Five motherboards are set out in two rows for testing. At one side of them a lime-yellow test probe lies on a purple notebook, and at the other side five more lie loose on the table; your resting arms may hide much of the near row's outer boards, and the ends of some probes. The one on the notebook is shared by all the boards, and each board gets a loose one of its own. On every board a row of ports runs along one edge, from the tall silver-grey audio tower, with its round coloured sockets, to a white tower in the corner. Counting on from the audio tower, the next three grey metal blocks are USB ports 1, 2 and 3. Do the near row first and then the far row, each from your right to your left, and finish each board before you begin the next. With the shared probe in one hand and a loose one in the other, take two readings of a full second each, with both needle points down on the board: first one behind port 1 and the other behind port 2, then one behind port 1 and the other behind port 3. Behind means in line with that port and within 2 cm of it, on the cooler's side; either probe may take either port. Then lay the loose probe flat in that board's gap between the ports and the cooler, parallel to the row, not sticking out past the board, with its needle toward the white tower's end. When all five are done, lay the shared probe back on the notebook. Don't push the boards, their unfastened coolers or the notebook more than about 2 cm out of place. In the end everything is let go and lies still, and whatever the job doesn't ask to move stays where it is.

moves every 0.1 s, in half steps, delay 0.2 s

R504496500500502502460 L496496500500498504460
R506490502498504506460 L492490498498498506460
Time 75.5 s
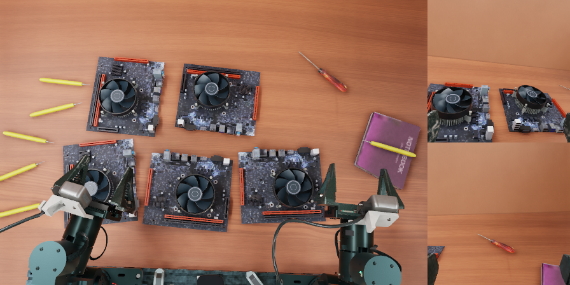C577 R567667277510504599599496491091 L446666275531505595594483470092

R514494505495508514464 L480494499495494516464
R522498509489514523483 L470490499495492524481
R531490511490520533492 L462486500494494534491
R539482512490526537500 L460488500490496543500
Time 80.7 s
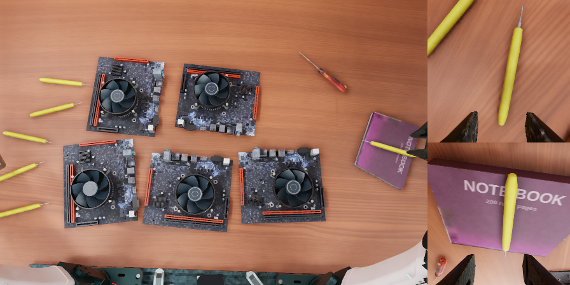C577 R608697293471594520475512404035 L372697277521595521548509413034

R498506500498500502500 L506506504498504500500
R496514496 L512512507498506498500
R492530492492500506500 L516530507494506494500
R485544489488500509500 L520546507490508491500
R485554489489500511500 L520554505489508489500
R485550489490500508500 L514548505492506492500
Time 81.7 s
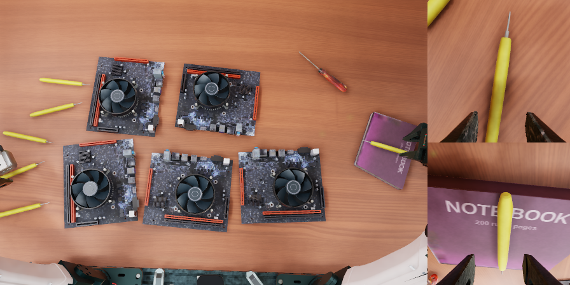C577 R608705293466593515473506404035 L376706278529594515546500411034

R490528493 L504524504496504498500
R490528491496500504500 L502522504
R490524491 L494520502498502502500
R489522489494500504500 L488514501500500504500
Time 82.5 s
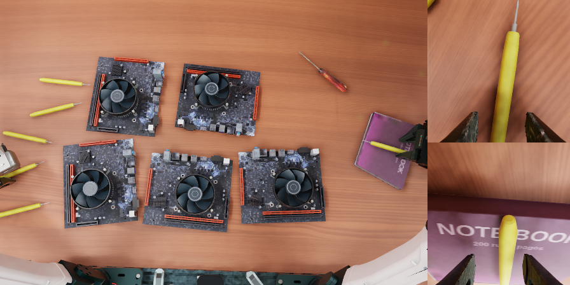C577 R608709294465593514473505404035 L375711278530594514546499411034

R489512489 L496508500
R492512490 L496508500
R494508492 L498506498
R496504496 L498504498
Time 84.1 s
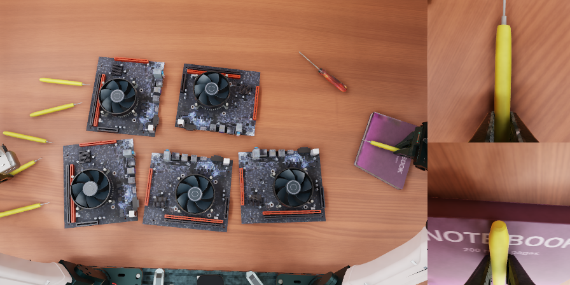C577 R607711293464592514472503404010 L374712278529595514545499411010

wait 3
R502484502504498496491 L500486500502500502491
R504466504506500494491 L498474502504500506491
R504450504510498492491 L506464498504500504491
R504434506513498487491 L514456491504500504491
R498418508519492485491 L522440491506498506491
R492410508525488483491 L528432495506498508491
R482420507531478482491 L544438496504496504491
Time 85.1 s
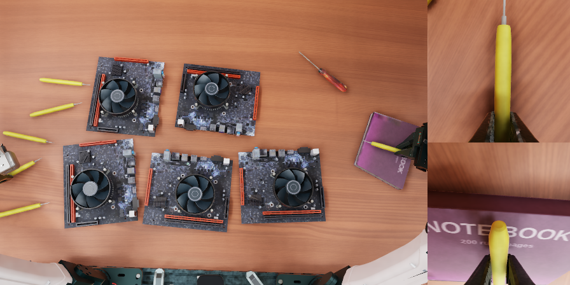C577 R607708292466593515473505404010 L375709278529595514545499411010

R472434507535472482491 L560448497500494498491
R464448510537464482491 L578462496496492492491
R457452512539460484491 L586468498494490490491
R453454514541456486491 L588470498492488490491
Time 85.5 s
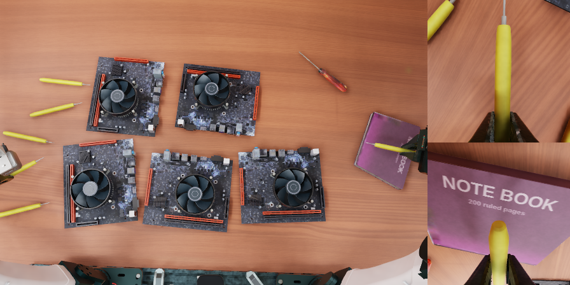C577 R604701290472593522482518403010 L382701277528595514546500411010

R453452516543456486491 L590468498491488488491
R451452516543456486491 L588470496489486489491
R451450516543454486491 L588472496490486491491
R451450516543454486491 L588472496490486491491
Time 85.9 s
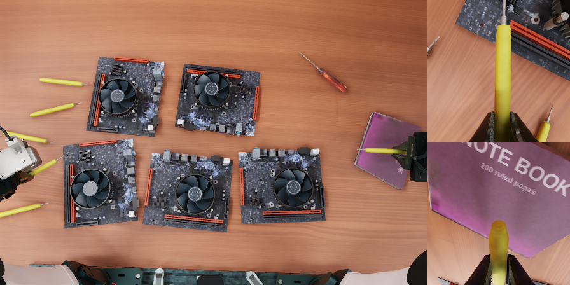C577 R598699289474591533502534406010 L395698276533594509548491413010

R451452516543454486491 L588472494488484491491
R449452515543454486491 L588472494488484493491
R447452515545454486491 L588474494486484493491
R447450515545454484491 L588474492486484493491
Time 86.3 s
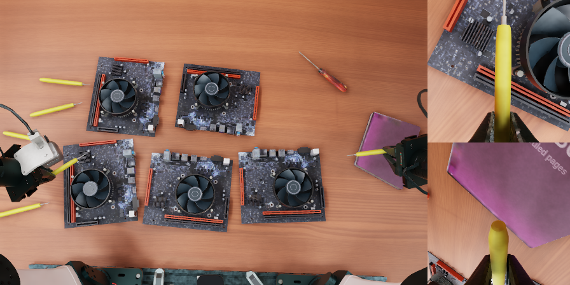C577 R592696288473586542523549416010 L409695276537593503551483415010

R447450515545452486491 L588478492484484493491
R447450515545452486491 L588480490484484493491
R447452515545452486491 L588482490484484495491
R445450513545452486491 L586476498486482495491
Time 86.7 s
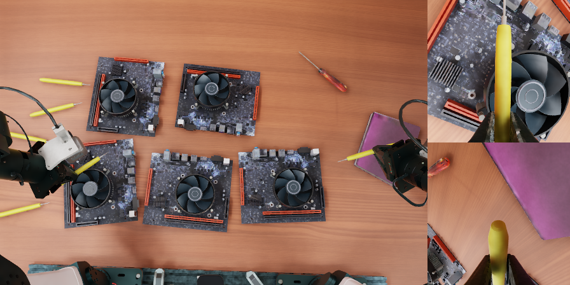C577 R585694288470580551543559432010 L422693276539592496553474419010

R445448513545452486491 L584472506488482497491
R444448511547452486491 L584476504484482497491
R444450511547452484491 L584480504482482499491
R442450509547452486491 L584480504482482499491
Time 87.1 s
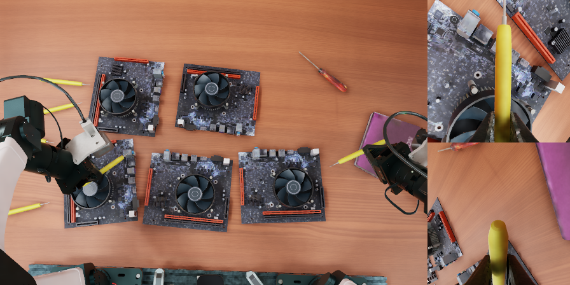C577 R579691288464573557560566454010 L436691276541591489555466424010

R442448509547452486491 L584480506482482499491
R442448509547452486491 L584482504480482501491
R442448509547452486491 L586482502480482501491
R442448507547452486491 L586480502480482503491
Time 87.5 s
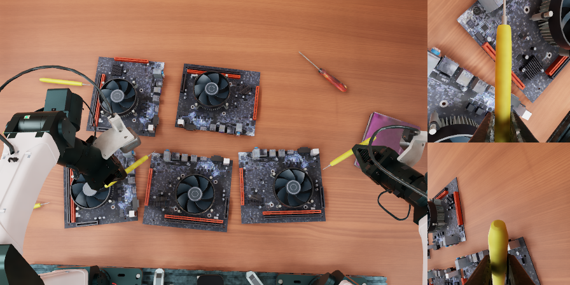C577 R573689287457566562572567479010 L450690276541589481558459430010

R444450505547452486491 L586480502478482503491
R444450503549452486491 L586480502478482505491
R444452503549452486491 L586482502480484505491
R442452503549452486491 L586482500480484507491
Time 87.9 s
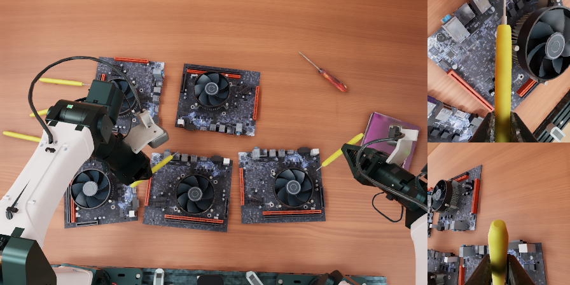C577 R566687287448559562578562506010 L464689276539588473562453437010

R442454503549452488491 L586482500480484507491
R444454503549454488491 L586482500480484509491
R446454505549454488491 L588482500480484509491
R448450507547456488491 L584482500482486509491
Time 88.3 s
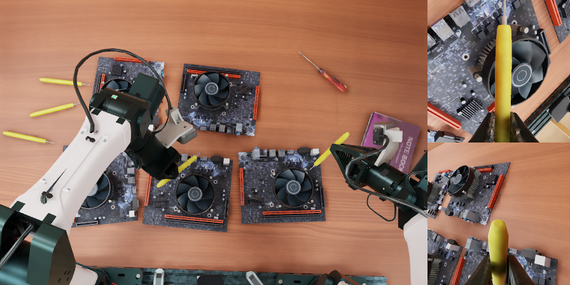C577 R560685288440552560578553533010 L478687276536586465566450444010

R452448508547456488491 L578484500485486511491
R454450508547458488491 L576484500485488511491
R456452508547458488491 L576486498485488511491
R456454508548458490491 L578488498487488513491
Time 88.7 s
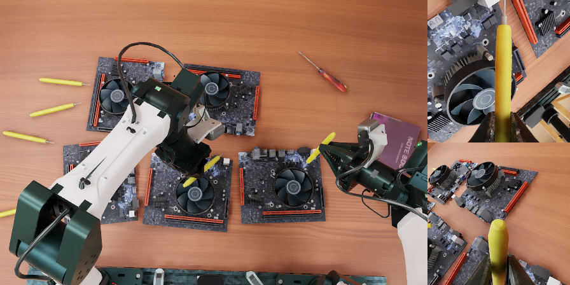C577 R553683288432547556573539556010 L491686276532585458572449452010

R456458510548458490491 L578488498487490513491
R456460510548458490491 L576490498487490513491
R456462510548458490491 L574492498489490513491
R456466506546458492491 L566500499489490513491
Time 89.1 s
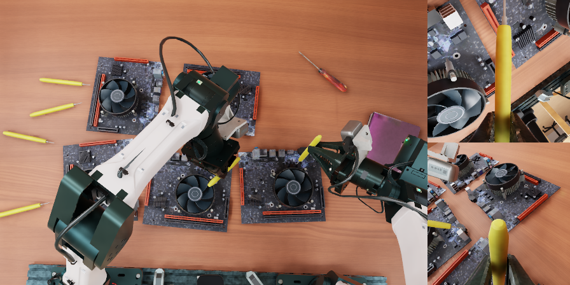C577 R547682288425544550563524574010 L503685276527583452577451458010

R456472504544458492491 L560506499491492510491
R458482502542462494491 L546518498494492508491
R460490502542464494491 L534528498496494506491
R466498504536470496491 L522530497498496504491
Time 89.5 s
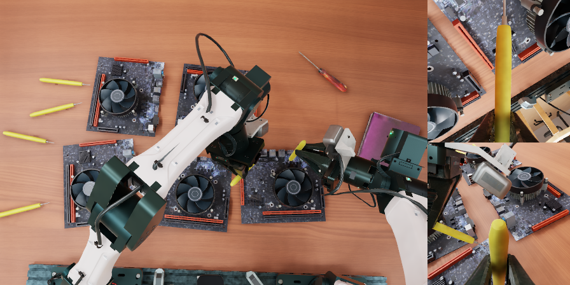C577 R541684287419542540548510587010 L514687276523582448581454463010

R474502505532476498491 L516528501
R480500505524482503491 L510520500
R484500501516488505491 L504514496
R486500501512490507491 L502514492
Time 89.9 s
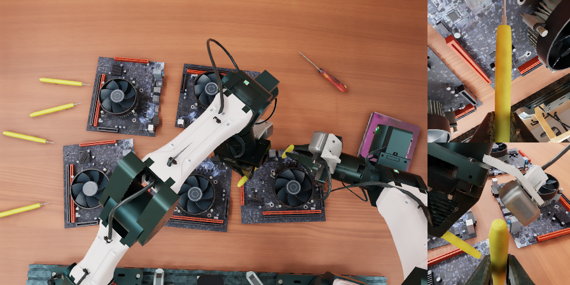C577 R537687287416542535537495593010 L517692276522582447583456465010

R486498499508492510491 L500514490
R486498499506492510491 L500514492
R486496499506492510491 L500514490
R488496501506494510491 L500510492
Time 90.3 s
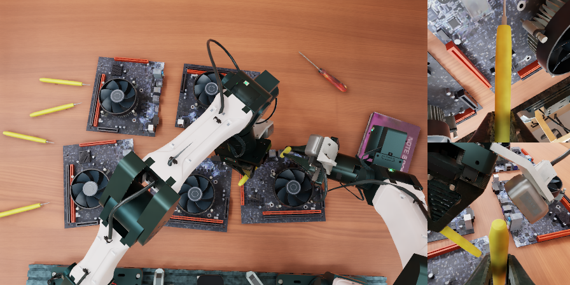C577 R537691288416542535534491594010 L517693277522582448583456465010

R488496501506494510491 L500510490
R488490501504494510491 L500508492
R488486501504494510491 L500508492
R490482500506494510491 L502506492
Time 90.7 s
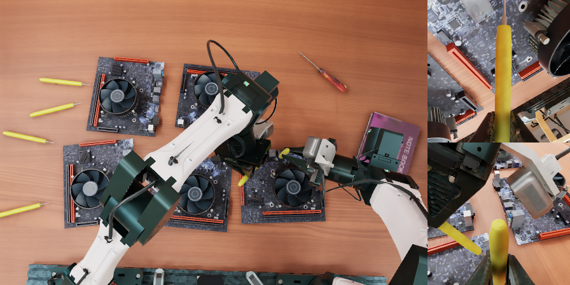C577 R537693287416542534534491594010 L517694277522582448583456465010

R490480500506494510491 L502504494
R490480500504494510491
R490480500504494510491
R492482502504496508491
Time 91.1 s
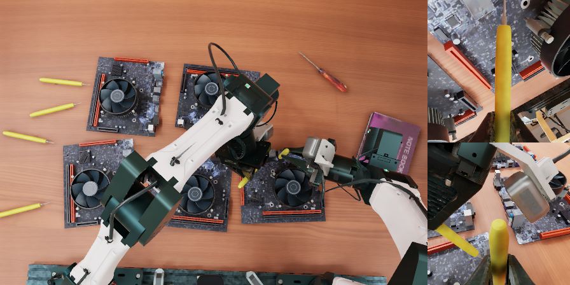C577 R537693287415541534533491594010 L517694276522582447583456466010

R494486504504498504491
R496490506
R500492506
R502494506
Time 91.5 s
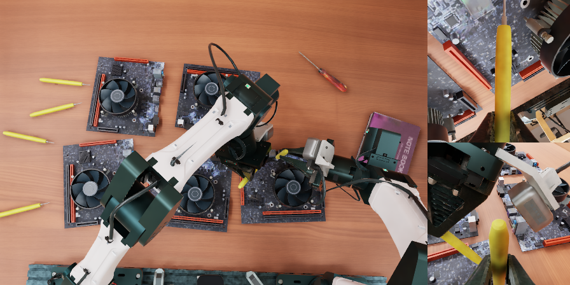C577 R535692287413538533532491594010 L517694275522582447583456466010

R502494506
R502494506
R502494506
R502496506
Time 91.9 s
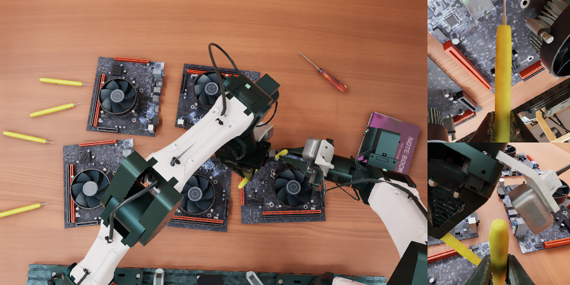C577 R535692287413537532531491594010 L517694275522582447583456466010

R502496504
hold
hold
hold
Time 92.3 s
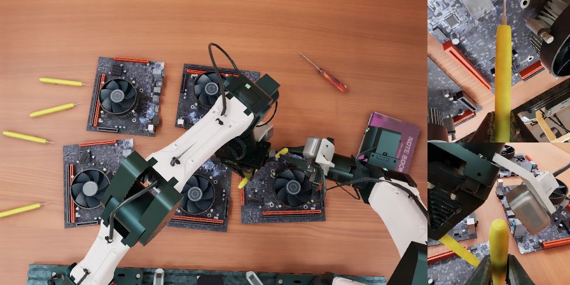C577 R535691288413537533532491594010 L517694275522582447583456466010

hold
R498506498498498500491 L500504498498500502491
R494512496496496500491 L500508496
R494514496 L500508496
R494522494494498502491 L500510494496500502491
R496528494490498502491 L500512494
R494534490486498503491 L500516494494502504491
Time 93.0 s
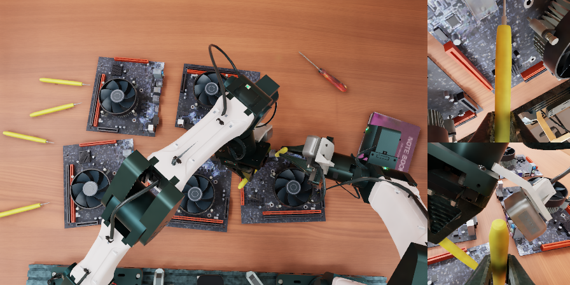C577 R535691288413537533531490595010 L517695275521582446583456466010

R494530490486498503491 L500512494
R496528490488498503491 L500508496
R498528490488500503491 L502504500
R498526490488500503491 L502504498
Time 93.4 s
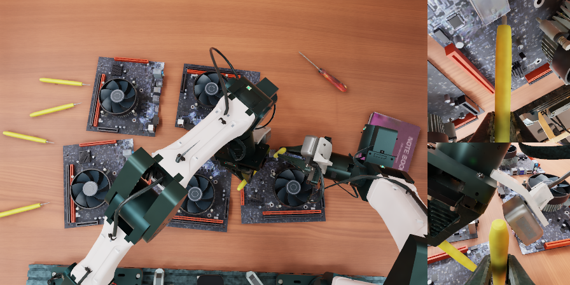C577 R534693288413537531531492595010 L517698274520581444584457467010

R498522490490500502491
R498520492490500502491 L502504498
R498520490490500502491 L502504498
R498520490490500502491
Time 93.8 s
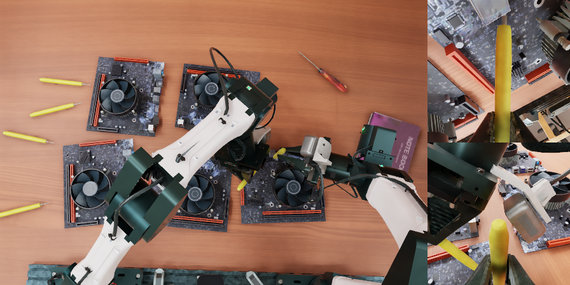C577 R534694288413538531531494595010 L517698274520581444584457467010

R498520492492500502491
R498516492492500502491
R498510492
R498506492
R498506494
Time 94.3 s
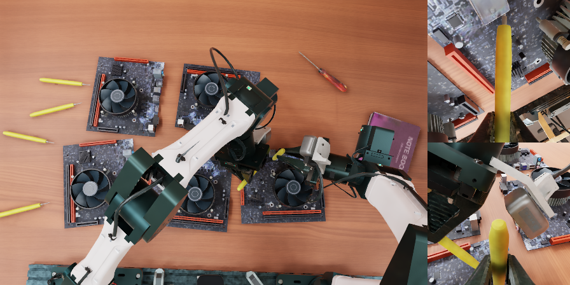C577 R534695287412538530531496595010 L517698274520581444584457467010

R498506494
R498504494
R498502496
R500502496
hold
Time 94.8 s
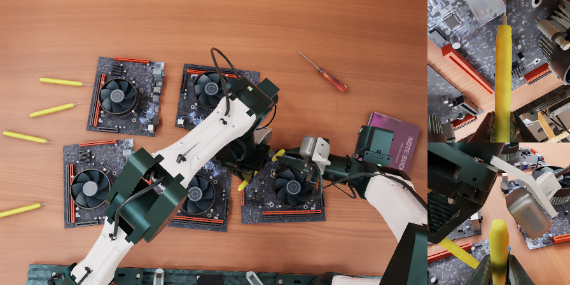C577 R534696287412538529531497595010 L517698274520581444584457467010

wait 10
R502470504516500495491
R502438508530500491491
R502440510530500491491
R503452512522498495491
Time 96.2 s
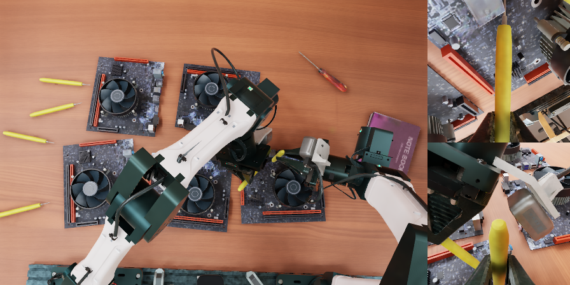C577 R534695286412538530531496595010 L517698274520580444584456467010

R500478508512498499491
R500482508510498500491
R500482510510500500491
R500482510510500500491
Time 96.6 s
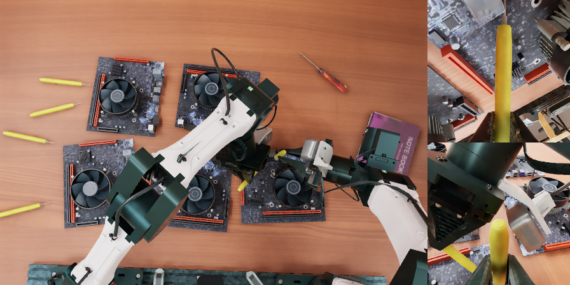C577 R534691286413538532530489595010 L517698274520580444584456467010

R508484510508502500491
R516488507504506502491
R522492509502508502491
R524494507502510502491
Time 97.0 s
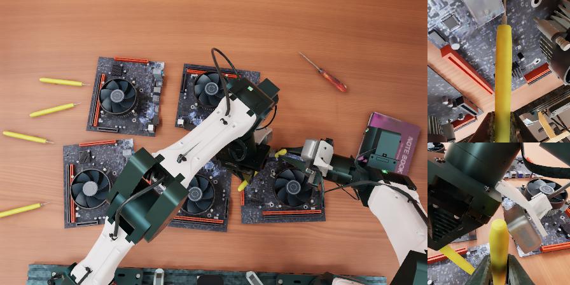C577 R534690287414538533530487594010 L517698274520580444584456467010

R524494505500510502491
R522496503500508502491
R518498501498506502491
R512502501498506502491
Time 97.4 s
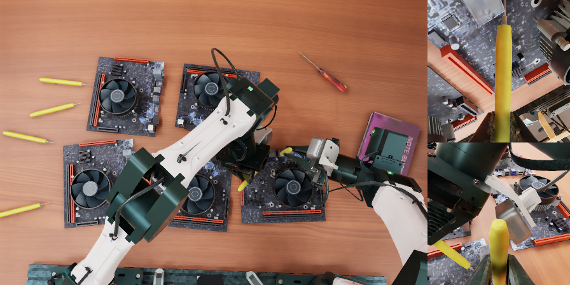C577 R538690288415538537534487593010 L517698274520580444584456467010

R510506502496504502491
R508506502496504502491
R506506500494504504491
R506506500496502504491
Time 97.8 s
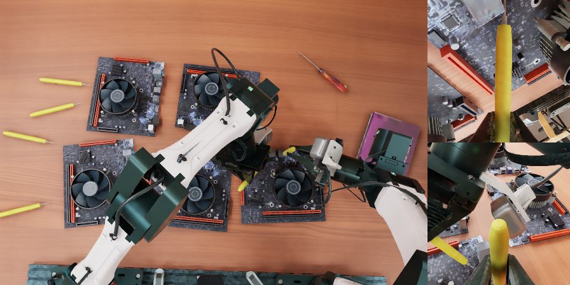C577 R539690288416538538536487592010 L517698274520580444584456467010

R506506500496502504491
R504506500
R504506500
R502504498
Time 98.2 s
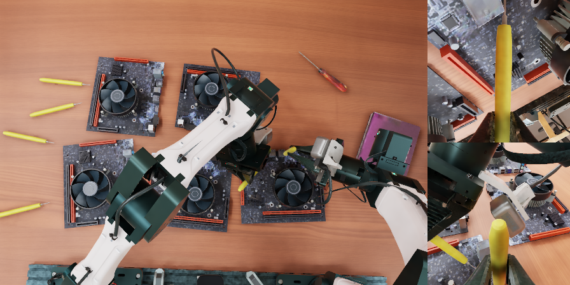C577 R539690288416538539537488592010 L517698274520580444584456467010

hold
hold
hold
hold
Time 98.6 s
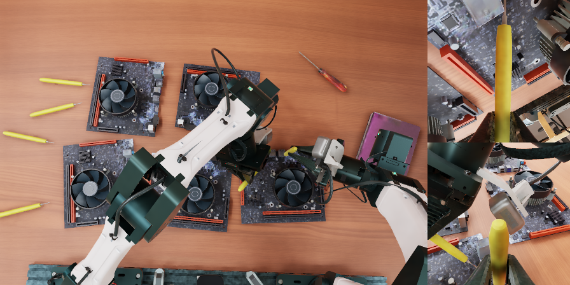C577 R540691288416538539537489592010 L517698274520580444584456467010

hold
R500510498494502500491
R502518496492502502491 L498500500500498502491
R502516498492502502491
R500516498492502500491
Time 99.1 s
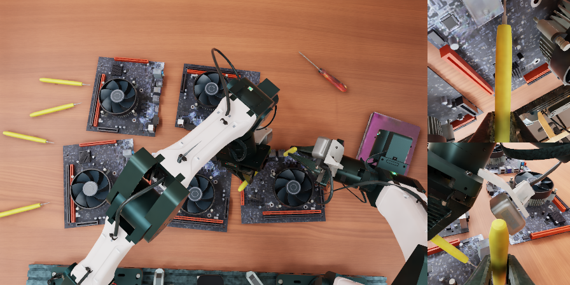C577 R540691288415537538537490592010 L517698274520580444584456467010

R500514498492500500491
R500518496490500502491
R500518498490500502491
R500512500
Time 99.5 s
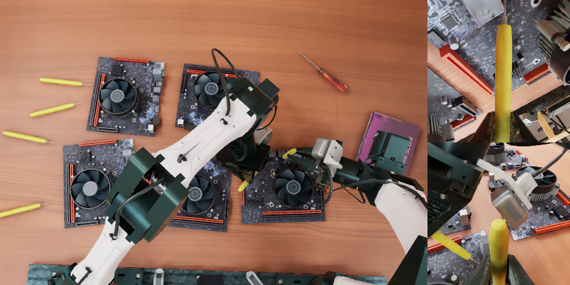C577 R540694287415537537538494592010 L517698274520580444584456467010

R500510500496500500491
R500508500
R500508500
R500508500
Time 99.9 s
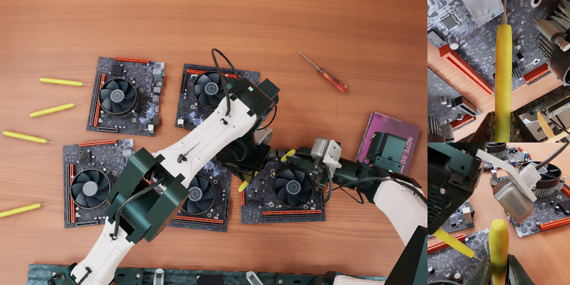C577 R539696287414537536538498593010 L517698274520580444584456467010

R502508500
R502508500
R502508500
R502508502
R502508502
R502508502
R502506502
R502506502
R502506502
R502506502
R502504502
R502504502
R502504502
R502504502
R502504502
R502504502
R502504500
R502504500
R502504500
R502504500
R502504500
R502504500
R502504500
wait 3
R502474504512500493491
R504444510525500489491
R504442510527500489491
R498446506524498499491 L502472504506502494491
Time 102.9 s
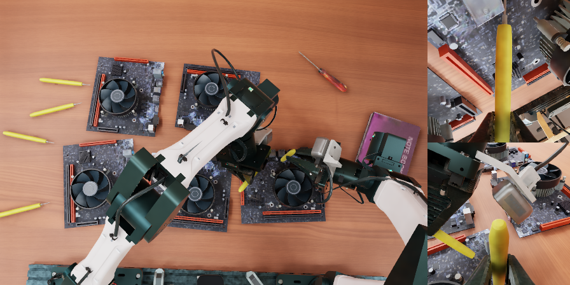C577 R540696287415538536538497592010 L517698274520580443584456468010

R490448502519494511491 L506442508513502487491
R486448499517492517491 L508428510515502485491
R482444499519492519491 L514430509513500483491
R482442501521492519491 L522434505509502478491
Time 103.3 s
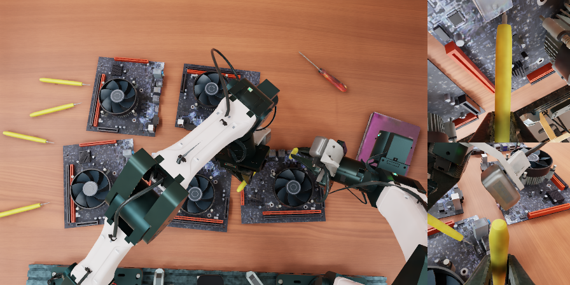C577 R543696288421547540540490591010 L516698274517582446585459466010

R482444499519492519491 L524442503505502478491
R482448497515492521491 L524444501505502478491
R482450499513492521491 L526446501505502478491
R484450501509492520491 L524446501505502478491
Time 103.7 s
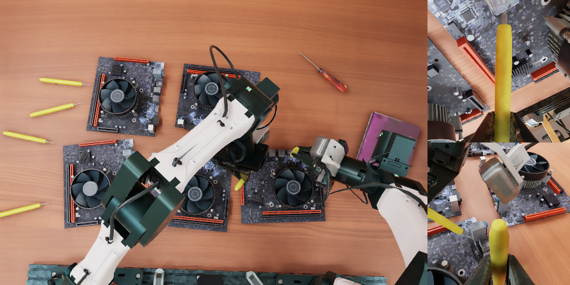C577 R543694289422546541540487591010 L515696275516584448586462465010

R495448512505494518491 L526444505505504478491
R503446524503494518491 L526452505503504480491
R516446547501494516491 L526464507507510482491
R527454563499494516491 L524470509511516481491
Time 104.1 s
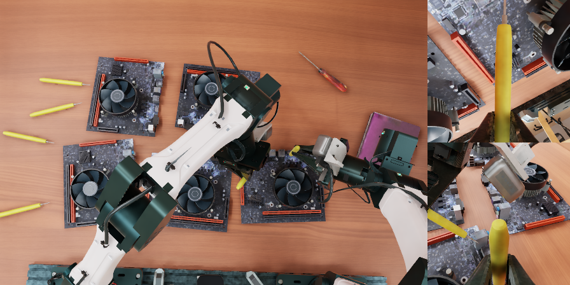C577 R542690289420544540539489591010 L516691275520585451584459464010

R522468549503496516491 L522474507509514484491
R525478551505496516491 L524478507515520483491
R527484557499496518491 L526484507519526483491
R529486563499496516491 L526484509521528483491
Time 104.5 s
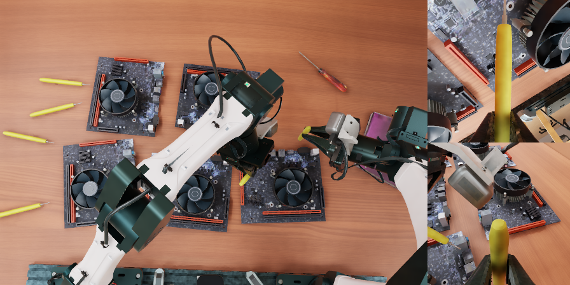C577 R547685297419544538539493592010 L518689277522585453580456459010

R531486563501496516491 L525492511525532483491
R529484561501496516491 L521502513527536483491
R522480549507498514491 L523502513531540480491
R516472533511498511491 L523504511531544482491
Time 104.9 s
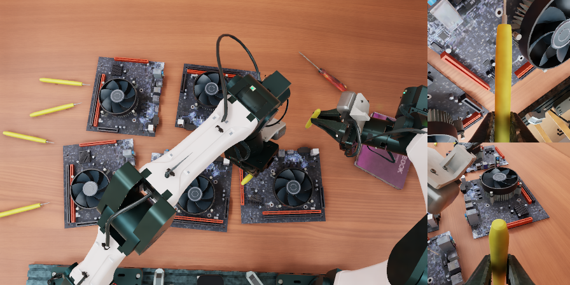C577 R552685306417544535539500592010 L520688278521588457573457447010

R505474518509498514491 L523504511531544482491
R501482514509498514491 L523506513531544482491
R498492508505500514491 L521506513531544482491
R496492506503500516491 L521504513531546484491
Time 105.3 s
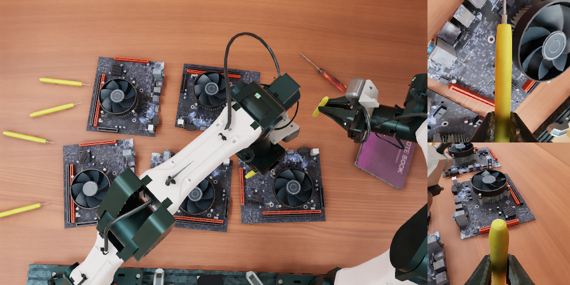C577 R555682311417544535538498592010 L524689281523592468557461428010

R496492506503500516491 L523502511533546484491
R496492506503500516491 L525502511533546482491
R496492504503500514491 L523502511533546484491
R498492504502500510491 L521502511531546484491
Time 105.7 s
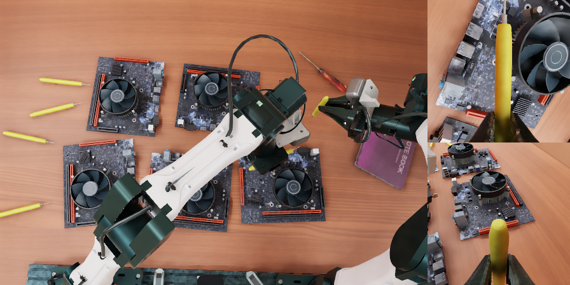C577 R555682311417543535538498592010 L528689284526594479538470412010

R498492504502500506491 L525500515533544484491
R500496504 L531496515533544482491
R500498502 L526510509525538489491
L518524499518534495491
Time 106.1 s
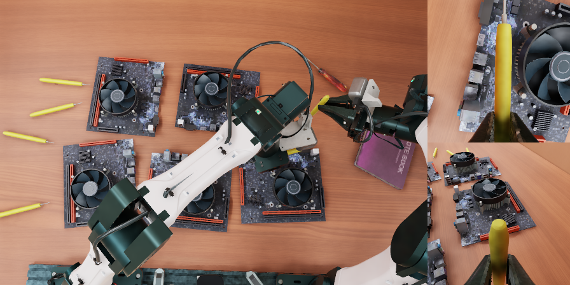C577 R554681311415538536538500592010 L532690287532594490518484403010

L510528494510524500491
L508532492504518502491
L508534492500514502491
L508538492498510502491
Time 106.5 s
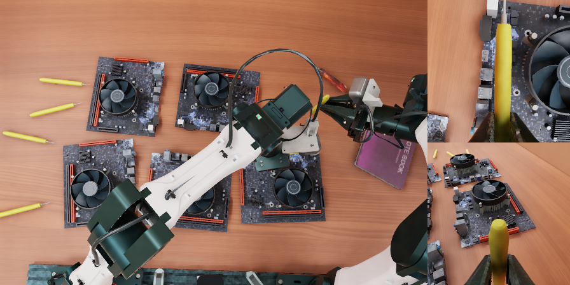C577 R554681312415538536538499592010 L535691288534594495505493400010

L507544490496510504491
L505548488494508506491
L505548488494508506491
L505552490494508506491
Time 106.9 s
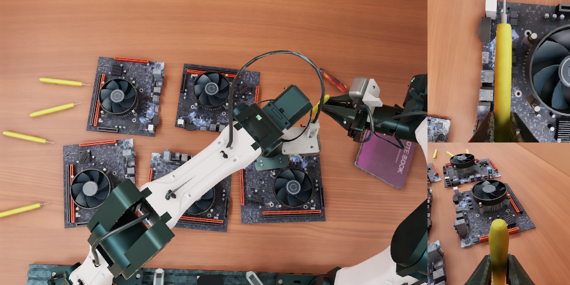C577 R554681312415538536538499592010 L535691288535594495502494400010

L505554490494506506491
L505550490494506506491
L504546490494506506491
L504544490494506506491
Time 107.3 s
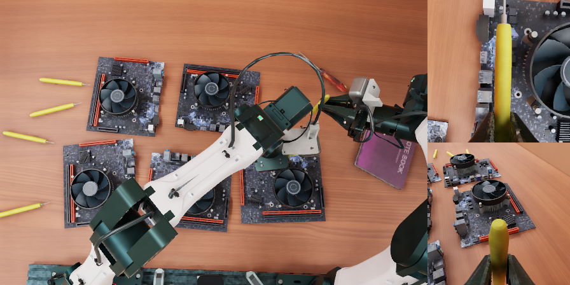C577 R554681312415538536538499592010 L535693288534594494502494400010

L504542490494506504491
L504540490494506504491
L504540490494506504491
L504534490496506504491
